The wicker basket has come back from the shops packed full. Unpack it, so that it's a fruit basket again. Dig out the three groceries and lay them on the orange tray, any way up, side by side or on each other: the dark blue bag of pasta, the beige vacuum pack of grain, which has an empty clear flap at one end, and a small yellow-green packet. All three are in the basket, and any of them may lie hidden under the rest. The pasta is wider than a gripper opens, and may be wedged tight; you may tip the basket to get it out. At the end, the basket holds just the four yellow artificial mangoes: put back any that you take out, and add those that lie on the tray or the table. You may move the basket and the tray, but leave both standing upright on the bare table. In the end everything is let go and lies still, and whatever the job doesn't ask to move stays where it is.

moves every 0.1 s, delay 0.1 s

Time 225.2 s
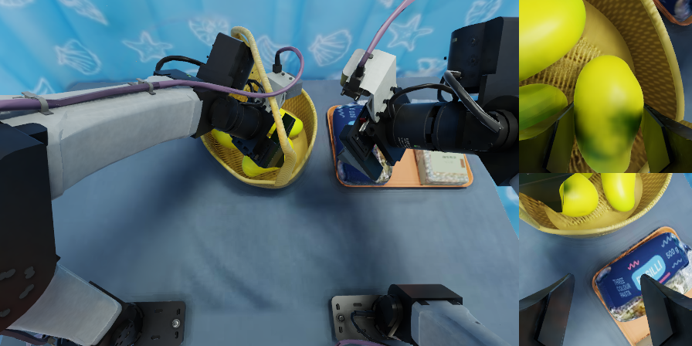C567 R540600308444569546553486584069 L511626314564576514555469422063

L492520488494503507490
L492519488494502507514
L492519488494501506511
L492519488493501506509
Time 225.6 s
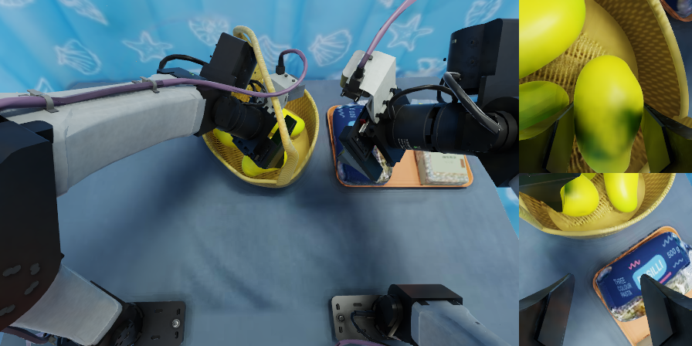C567 R540600308444569546553486584069 L511626314563576514554470421073

L492519488493501506500
L492519488493501506500
L492517489494501506500
L493512491495500505500
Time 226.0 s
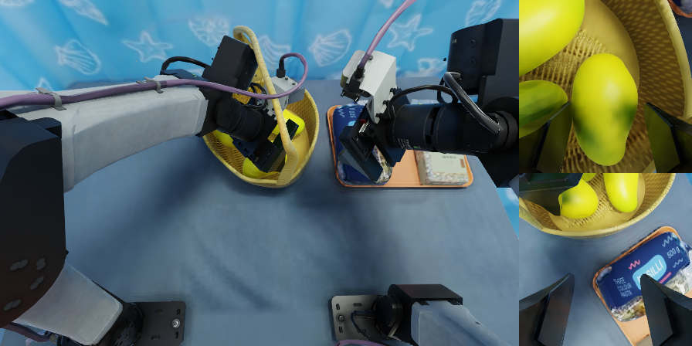C567 R540600308444569546553486584069 L510629313561578511554469422073

L495507494497500503500
L497503497
L498502498
L499502499
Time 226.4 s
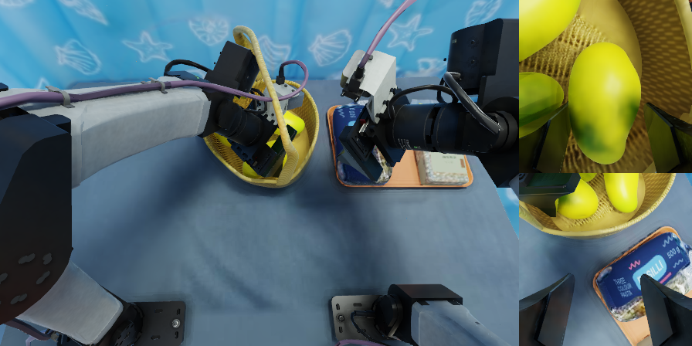C567 R540600308444569546553486584069 L509631312559580509555469422073

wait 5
L500495505502495498500
L501490511503490495500
L500484513504484492500
L499477514504479489500
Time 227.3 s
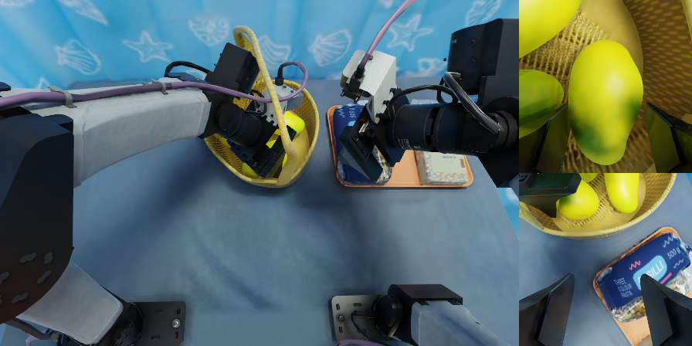C567 R540600308444568546553486584069 L509632311559580511558467425073

L498466515505477486500
L496457519506476483500
L489452521506476481500
L482451521505478480500
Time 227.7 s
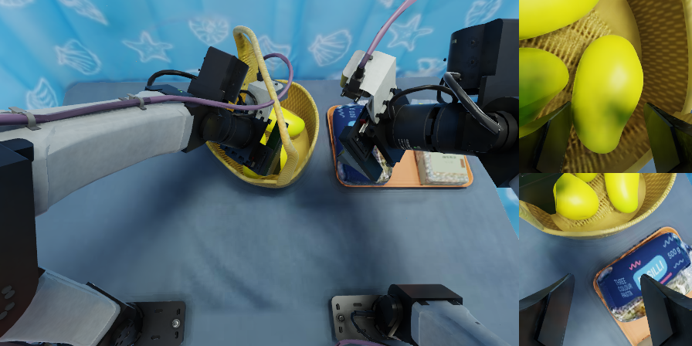C567 R540600308444569546553487584069 L506626312562574523569461439073

L474453519505481482500
L471455516504485483500
L476461510504489485500
L474467509505492490500
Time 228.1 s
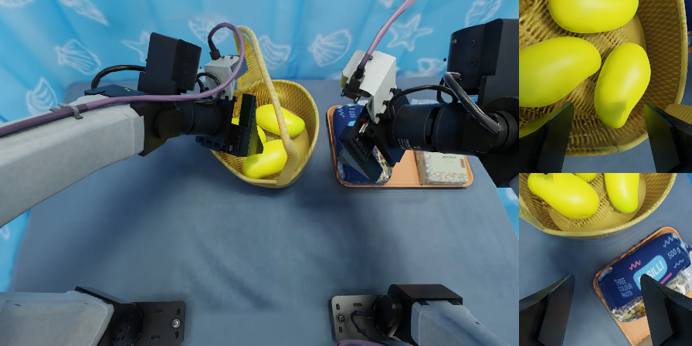C567 R540600308444569546553487584069 L495616318564567538575454453073

L470473508507494495500
L468476509508494498500
L463480508510496503500
L461482507511499508500
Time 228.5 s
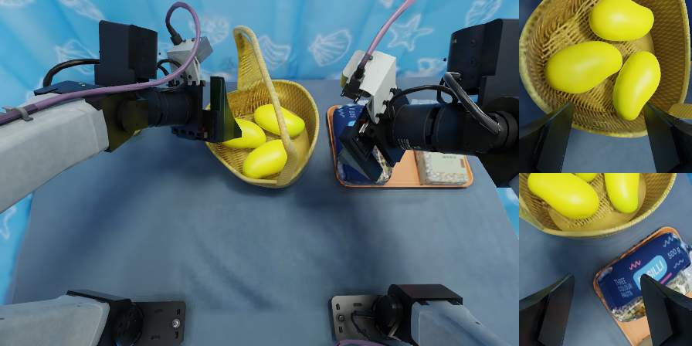C567 R540600308444569546553487584069 L484612322561564547579455458073

L461484507512500510500
L459484510513500512514
L457481514515499514514
L458479516516499514508
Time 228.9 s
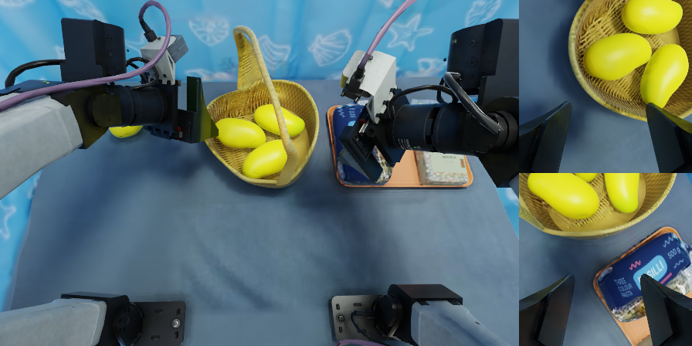C567 R540600308444569546553487584069 L472613323554568550584466457086

L456480517515499514500
L454482518513498514500
L458484517511498513500
L458490517508498512500
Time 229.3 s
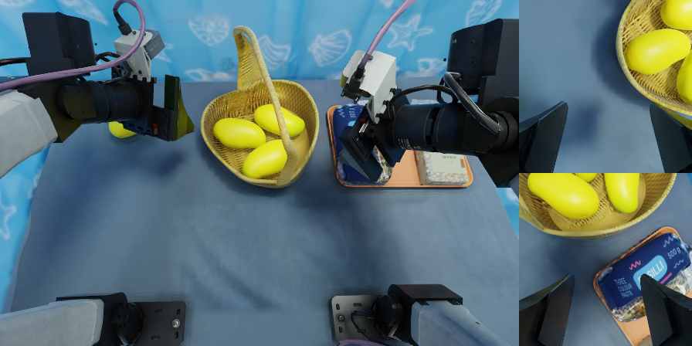C567 R540600308444569546553487584069 L459612327544569557588481457086

L458498517504499511500
L461503515502498509500
L460507515500498509500
L461507514499498509500
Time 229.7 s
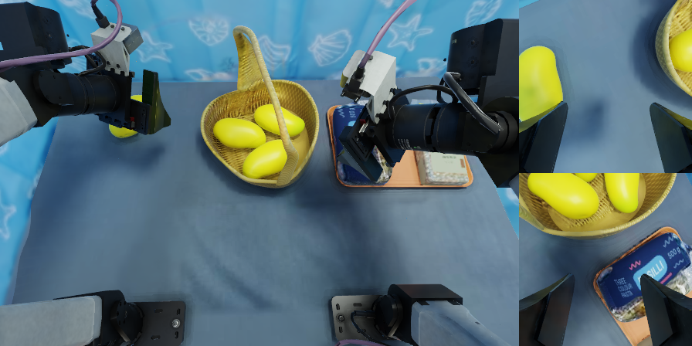C567 R540600308444569546553487584069 L448614331537573558590488458086

L461504516500498508500
L471501513501499506500
L475500510501499506500
L478499510501499505500
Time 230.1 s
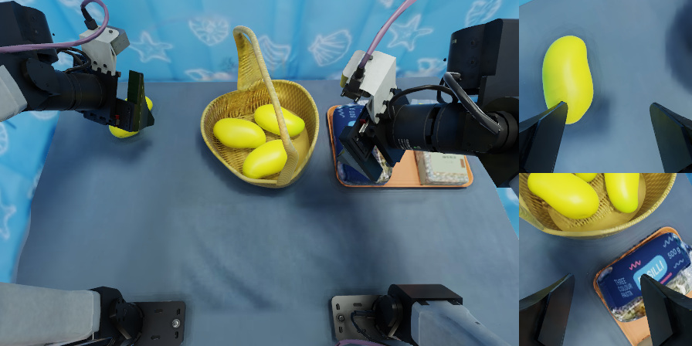C567 R540600308444569546553487584069 L439618334532577556591492460086

L478498510501498505500
L478498509501498505500
L481497508501498504500
L484496507502499503500
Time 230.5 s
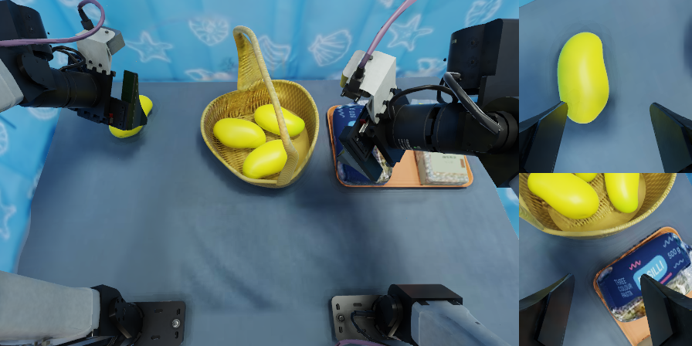C567 R540600308444569546553487584069 L434620336528578555592495460086

L485496508502499503500
L485496508502499503500
L485495510503499503500
L486495509503498502500
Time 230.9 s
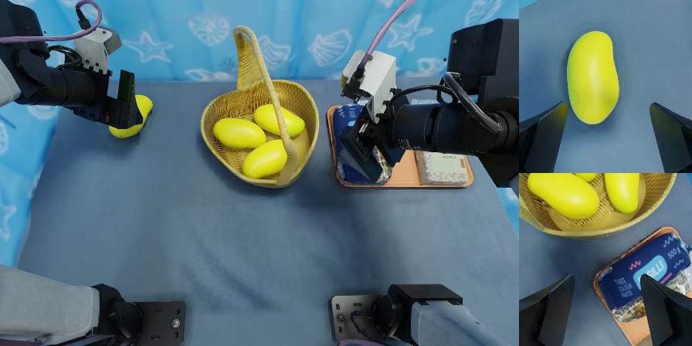C567 R540600308444569546553487584069 L432620337527579555592496460086

L489494507503498502500
L491493506503498502500
L492492507503499502500
L492492507503499502500
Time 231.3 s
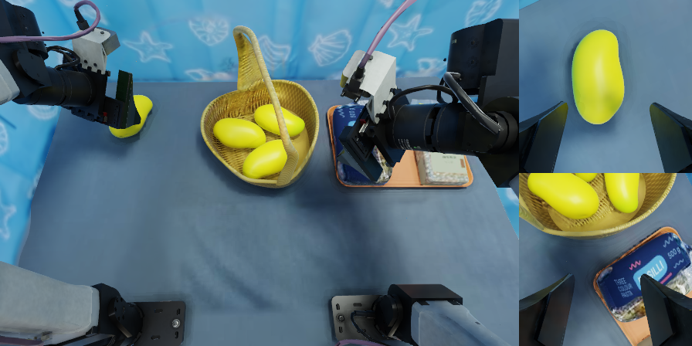C567 R540600308444569546553487584069 L431621337527579555592496461086

L492492507503499501500
L493494505503499501500
L496497502
L499498501
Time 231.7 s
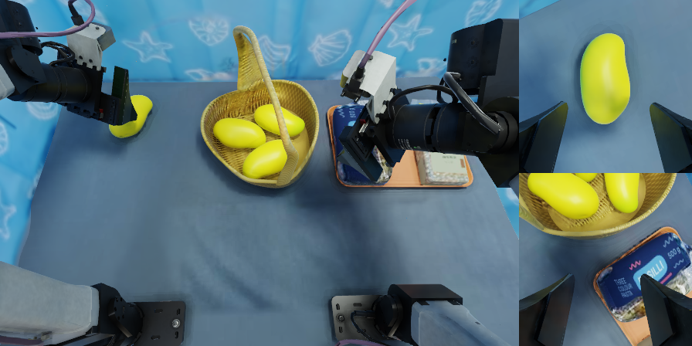C567 R540600308444569546553487584069 L429619338525579556592498462086

L500498502
L500498502
L500498502
L500498502
L500498502
hold
L500498501
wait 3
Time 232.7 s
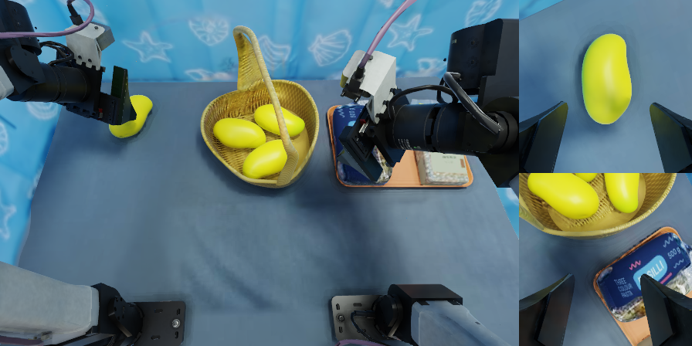C567 R540600308444569546553487584069 L429619339525578557592498461086

hold
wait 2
L500508506502500501500
L499515513504499502500
L500525513502500501500
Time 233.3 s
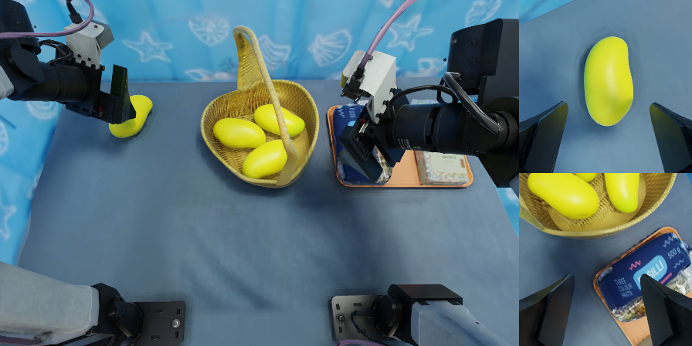C567 R540600308444569546553487584069 L428619341524576560592501462086

L502533509
L503536505497499499500
L504530502497499499500
L505525503
